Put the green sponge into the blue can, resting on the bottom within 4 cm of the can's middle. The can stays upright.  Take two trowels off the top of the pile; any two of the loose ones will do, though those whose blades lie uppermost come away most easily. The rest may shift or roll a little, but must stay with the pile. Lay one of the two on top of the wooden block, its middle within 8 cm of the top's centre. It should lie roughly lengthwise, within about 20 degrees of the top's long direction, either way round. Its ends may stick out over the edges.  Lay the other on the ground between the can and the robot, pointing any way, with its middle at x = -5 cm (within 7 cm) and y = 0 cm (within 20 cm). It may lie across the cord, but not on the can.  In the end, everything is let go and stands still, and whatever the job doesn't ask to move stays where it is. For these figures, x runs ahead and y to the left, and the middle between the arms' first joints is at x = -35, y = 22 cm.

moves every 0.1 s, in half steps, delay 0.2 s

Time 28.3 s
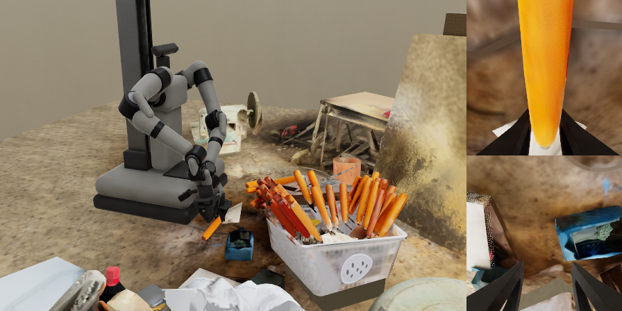C519 R475683597517598494535500594044e407578613 L482721664504598519411495546025e477620718

L500502496
hold
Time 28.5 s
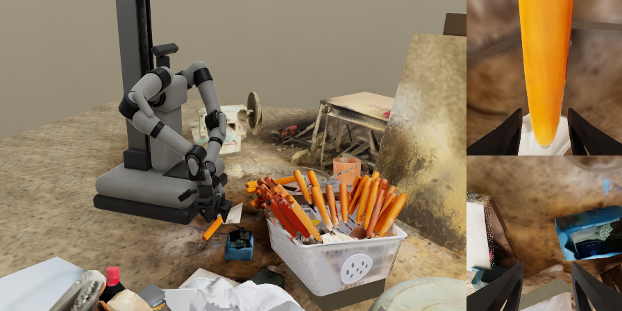C519 R475683597517598494535500594044e407578613 L482720663505598519411496546043e476620717

L497504499
hold
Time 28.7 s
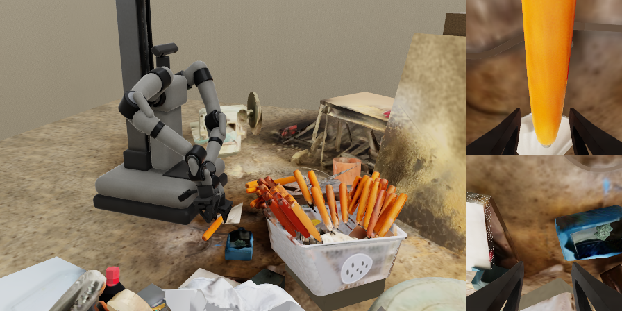C519 R475683597517598494535500594044e407578613 L482720663505598519411496546044e476620717

L496456489
L495408481
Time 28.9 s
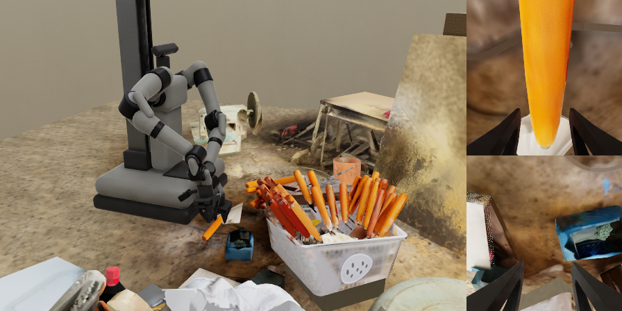C519 R475683597517598494535500594044e407578613 L482721663505598519411496546044e476620717

L513384500488510502500
L535392532481520505500
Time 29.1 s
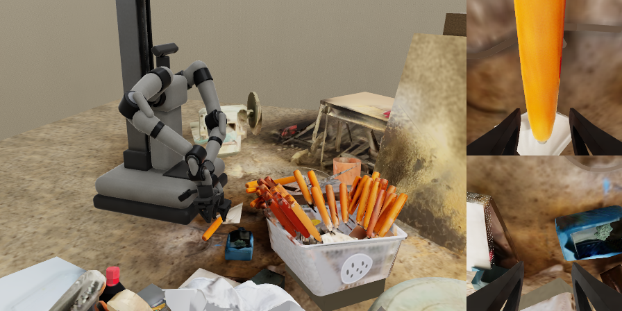C519 R475683597517598494535500594044e407578613 L481716662505598519412496547044e478619718

L547446553492508501500
L542488533
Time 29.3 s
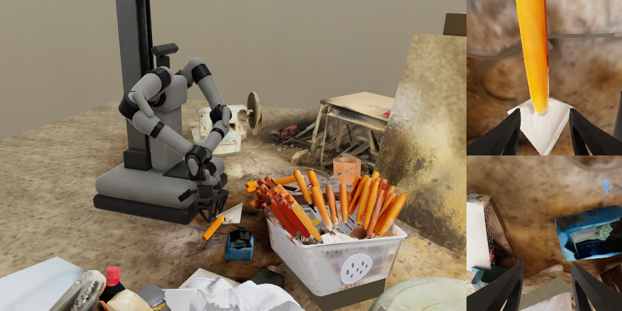C519 R475683597517598494535500594044e407578613 L478703660503599512416496554044e484613722

L506500504
L494498496
